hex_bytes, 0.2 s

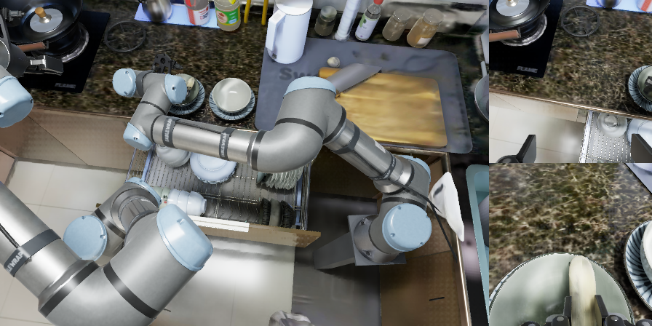R -207 967 681, 37 79 49, 87 -11 -48, 25. L -488 636 494, -4 88 47, 100 1 6, 88. Camera 1050, 1 93 37, 100 -1 0

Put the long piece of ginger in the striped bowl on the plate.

7FD7FE80380080080097A800800800800800800000
